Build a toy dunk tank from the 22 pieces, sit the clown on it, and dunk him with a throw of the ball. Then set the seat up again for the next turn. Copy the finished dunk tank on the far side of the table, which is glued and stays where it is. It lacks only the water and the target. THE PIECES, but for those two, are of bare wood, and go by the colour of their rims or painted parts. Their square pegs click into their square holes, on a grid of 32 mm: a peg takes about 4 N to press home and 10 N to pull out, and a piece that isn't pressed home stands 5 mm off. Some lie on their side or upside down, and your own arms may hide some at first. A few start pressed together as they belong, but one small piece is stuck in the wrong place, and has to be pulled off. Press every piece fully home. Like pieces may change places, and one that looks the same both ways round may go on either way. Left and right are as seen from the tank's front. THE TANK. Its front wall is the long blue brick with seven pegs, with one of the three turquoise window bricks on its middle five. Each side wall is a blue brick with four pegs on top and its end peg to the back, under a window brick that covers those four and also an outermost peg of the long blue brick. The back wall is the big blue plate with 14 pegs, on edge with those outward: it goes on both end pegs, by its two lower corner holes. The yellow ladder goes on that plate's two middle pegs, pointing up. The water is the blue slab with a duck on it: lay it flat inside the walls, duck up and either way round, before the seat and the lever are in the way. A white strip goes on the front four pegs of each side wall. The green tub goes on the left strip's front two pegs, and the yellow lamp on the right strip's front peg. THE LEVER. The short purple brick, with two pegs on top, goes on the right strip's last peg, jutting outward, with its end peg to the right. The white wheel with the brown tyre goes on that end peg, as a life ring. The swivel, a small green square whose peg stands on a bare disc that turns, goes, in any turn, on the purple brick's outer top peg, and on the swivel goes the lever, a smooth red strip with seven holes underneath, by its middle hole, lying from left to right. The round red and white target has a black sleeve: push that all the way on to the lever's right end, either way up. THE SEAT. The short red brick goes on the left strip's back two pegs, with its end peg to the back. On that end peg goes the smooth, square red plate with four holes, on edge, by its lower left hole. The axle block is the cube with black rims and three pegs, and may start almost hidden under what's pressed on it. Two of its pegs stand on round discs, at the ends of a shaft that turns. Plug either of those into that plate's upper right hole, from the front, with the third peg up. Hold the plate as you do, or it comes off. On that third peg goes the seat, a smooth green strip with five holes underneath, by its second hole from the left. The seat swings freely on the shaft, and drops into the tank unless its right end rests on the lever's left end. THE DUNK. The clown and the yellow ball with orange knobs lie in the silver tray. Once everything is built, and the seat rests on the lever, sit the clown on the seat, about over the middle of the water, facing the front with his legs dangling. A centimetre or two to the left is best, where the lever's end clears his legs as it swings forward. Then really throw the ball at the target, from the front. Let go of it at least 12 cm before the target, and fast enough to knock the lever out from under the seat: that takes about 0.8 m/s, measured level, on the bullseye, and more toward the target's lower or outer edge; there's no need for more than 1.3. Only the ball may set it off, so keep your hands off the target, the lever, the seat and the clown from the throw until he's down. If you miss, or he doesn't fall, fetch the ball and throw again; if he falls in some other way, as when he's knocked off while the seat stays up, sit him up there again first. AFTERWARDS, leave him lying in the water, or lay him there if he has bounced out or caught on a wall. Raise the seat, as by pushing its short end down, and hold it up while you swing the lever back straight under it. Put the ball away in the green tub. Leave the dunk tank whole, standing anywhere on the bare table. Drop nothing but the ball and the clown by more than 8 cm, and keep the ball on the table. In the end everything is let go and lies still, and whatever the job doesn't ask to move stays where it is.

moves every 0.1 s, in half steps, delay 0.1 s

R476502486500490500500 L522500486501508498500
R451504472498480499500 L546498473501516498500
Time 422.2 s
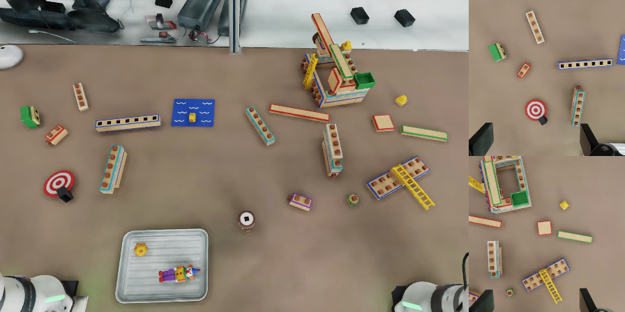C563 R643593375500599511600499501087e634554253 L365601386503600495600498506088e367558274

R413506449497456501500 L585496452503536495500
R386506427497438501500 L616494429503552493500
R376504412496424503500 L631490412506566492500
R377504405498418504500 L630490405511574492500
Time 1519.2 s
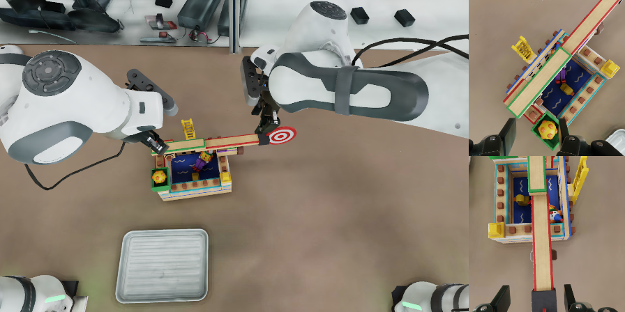C563 R518667359470595497488499599065e605563271 L455656336514596525578505437053e360554247

R555416491501496489515 L513454444487472481528
R548438497501496489500 L503466461491482487517
R544454501501496489500 L495476473494490490505
R540474504501496489500 L491482482496494494500
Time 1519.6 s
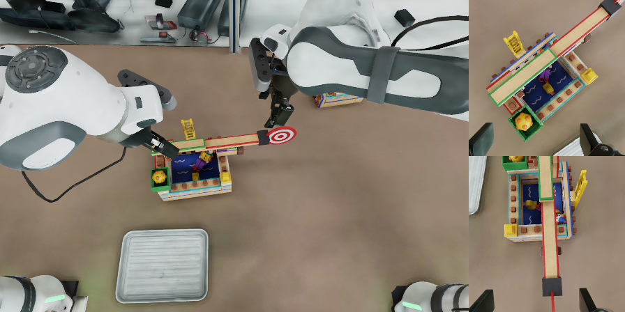C563 R521653356470595496488500599087e611560266 L459651330518596522585495448087e357554244

R537486507502498487500 L490486484496496494500
R534494508502498487500 L490486484498498495500
R532496507502498487500 L491486482
R532496507501496489500 L491486482
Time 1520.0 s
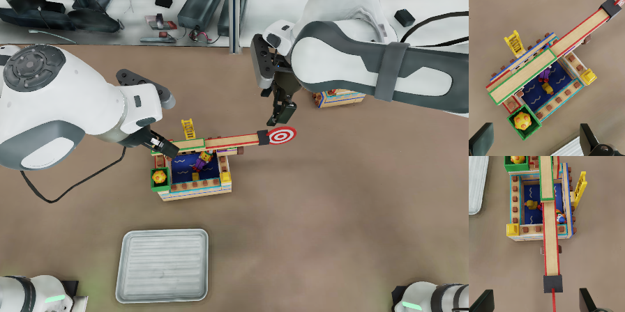C563 R522651356470595497488500599087e612559265 L459651330519596522586495449087e357554243

R532496507501496489500 L491486482
R532496507501496489500 L490486484
R532496507501496489500 L490486484
R532496507501496489500 L490488484
R532496507501496489500 L490492484
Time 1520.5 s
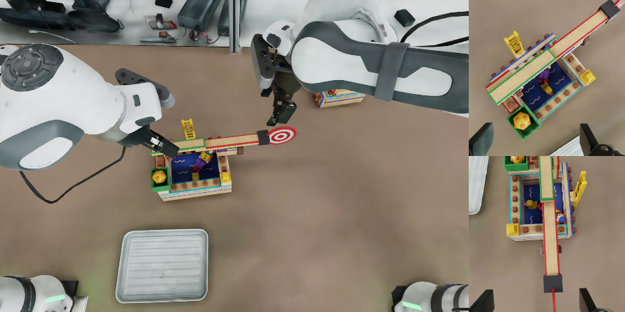C563 R522651356470595497488500599087e612559265 L459650330519596522586494450087e357554243

R525494508500498491500 L490494484
R515492505501498494500 L490496484
R505494503 L489496486
L489496486
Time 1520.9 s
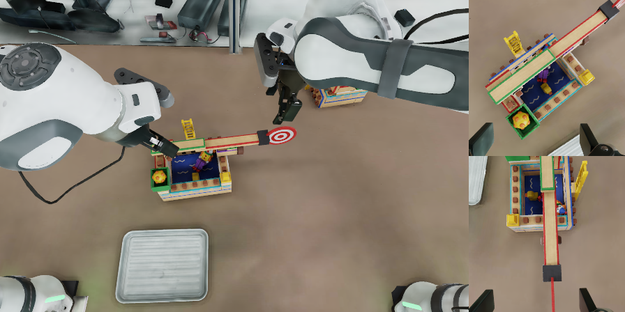C563 R526651357474596496486500599087e612559265 L459650329520596522586494450087e356554243

L490498489
L490498489
L492500489
L492500489
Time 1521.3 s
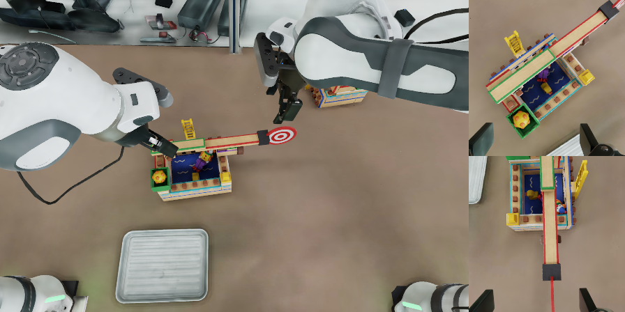C563 R526651357475597496486500599087e612559265 L459649329520596522587493450087e356554242

L492500489
L492500489
L492500489
L492498489
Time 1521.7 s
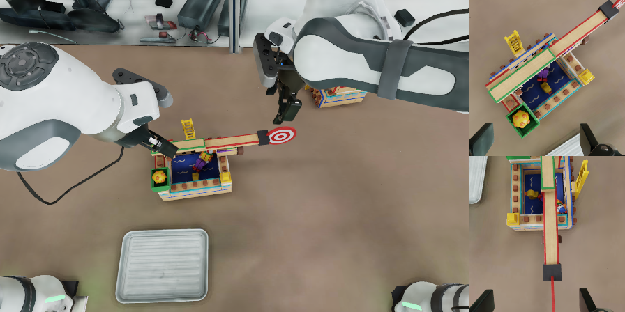C563 R526651357475597496486500599087e612559265 L458649329520596522587493451087e356554242

L495498493
L495498496
hold
hold
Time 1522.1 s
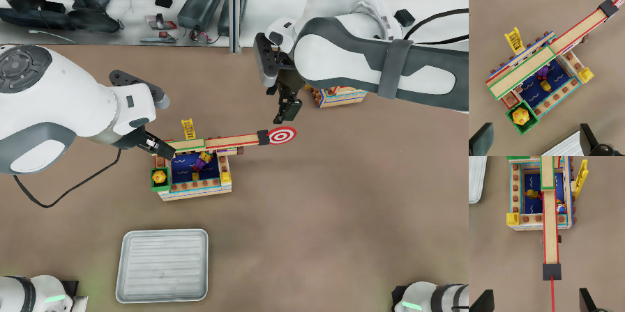C563 R526651357475597496486500599087e612559265 L457649328520595522587492451087e354555241

hold
hold
hold
hold
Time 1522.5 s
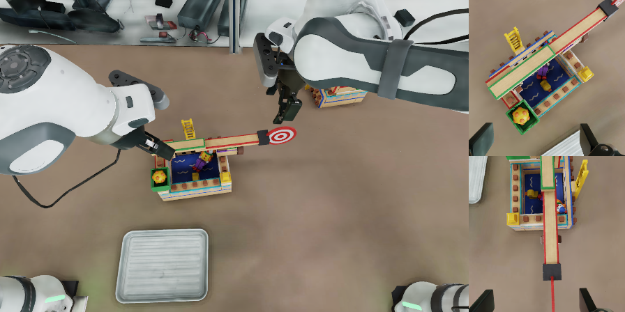C563 R526651357475597496486500599087e612559265 L457649327521595521586492450087e354555241

hold
hold
hold
hold
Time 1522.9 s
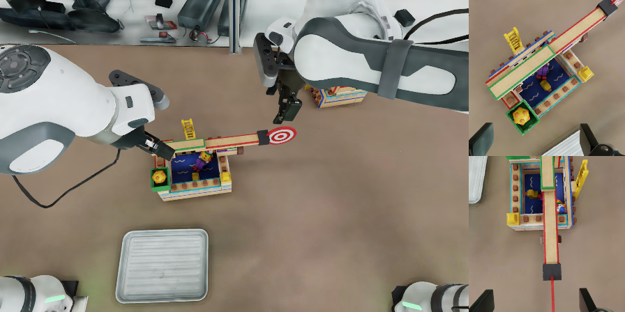C563 R526651357475597496486500599087e612559265 L457649328521595521586493450087e354555241

hold
hold
hold
hold
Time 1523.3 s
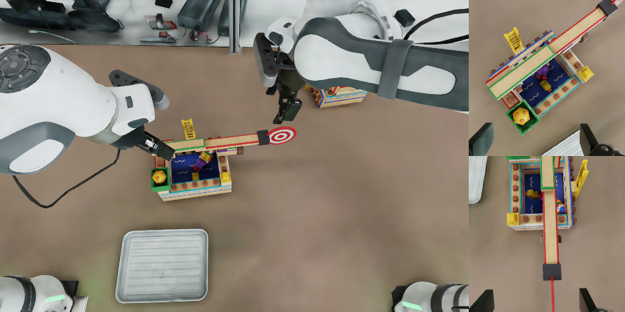C563 R526651357475597496486500599087e612559265 L457649328521595521586493450087e354555241

done
